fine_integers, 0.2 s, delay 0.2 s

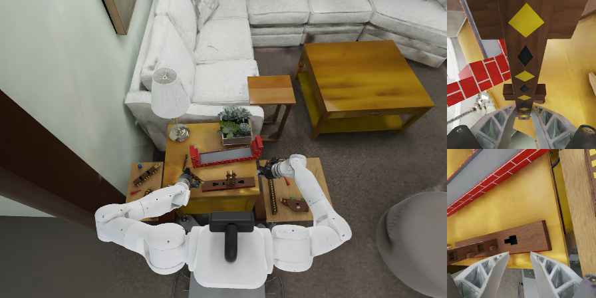R 435 -185 137, 22 49 -84, -16 -83 -53, 31. L 466 234 107, 71 -1 -71, -68 25 -68, 14. Camera -98 8 1389, 50 1 -87, 0 -100 -1
43516,-18503,13710,-25747,2837,-2293,3097,46632,23436,10656,-14994,19418,-6281,1373

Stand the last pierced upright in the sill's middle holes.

42747,-19780,13549,-26052,1048,-3249,3030,45424,21379,10735,-16714,18374,-7055,0
